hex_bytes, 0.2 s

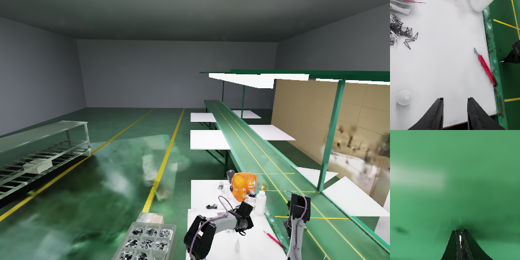R 647 1049 1013, -2 100 -3, 18 -3 -98, 2. L 293 839 890, 38 69 62, 89 -44 -6, 21. Camera 1035, 0 28 96, 100 0 0

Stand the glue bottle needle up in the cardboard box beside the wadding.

82D7B779684482C7FFFFF800800800800800800C77
